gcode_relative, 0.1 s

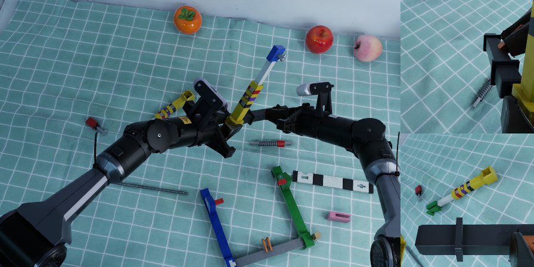R 448 -94 180, 39 75 -54, 51 -66 -55, 16. L 387 -2 226, 52 -63 -58, -71 -69 12, 26. Camera -5 3 1022, 41 6 -91, 15 -99 0

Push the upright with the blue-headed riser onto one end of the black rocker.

T1 G91 G1 X0.5 Y0.0 Z-0.1 A0.1 B0.2 C-0.2 S0.0
T2 G91 G1 X0.0 Y0.0 Z0.0 A0.0 B0.0 C0.0 S0.0
